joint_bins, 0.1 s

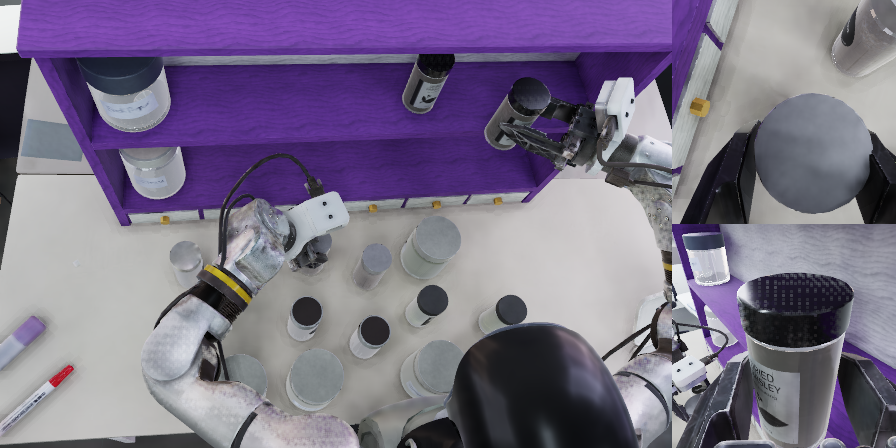R joints -60 -75 21 9 76 29 44, 366 -128 323, 56 82 -14, 83 -56 0, 42. L joints -57 55 -47 -2 -30 48 -53, 311 86 71, 16 -54 -83, -95 -30 1, 43. Camera 13 201 859, 38 -17 -91, -12 -98 13

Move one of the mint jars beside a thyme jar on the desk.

125 132 131 131 124 128 125 0 129 131 132 122 124 135 132 0
